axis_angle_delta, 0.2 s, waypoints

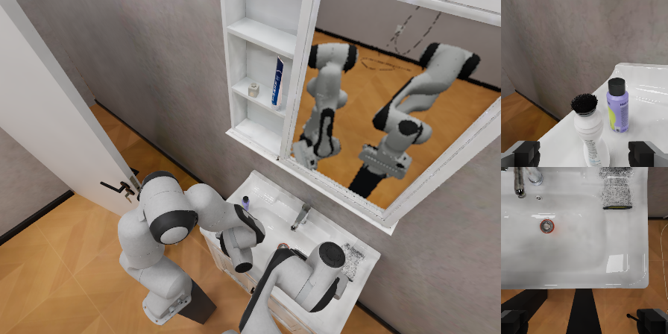R 333 -221 308, 2 0 -100, 0 -100 0, 78. L 383 185 101, 58 67 -46, 66 -72 -22, 65. Camera 49 -179 1224, 46 38 -81, 63 -77 0

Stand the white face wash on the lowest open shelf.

left position: -0.1 0.0 -1.1; rotation: -0.26 -0.95 -0.18 4.5; gripper: 6.6
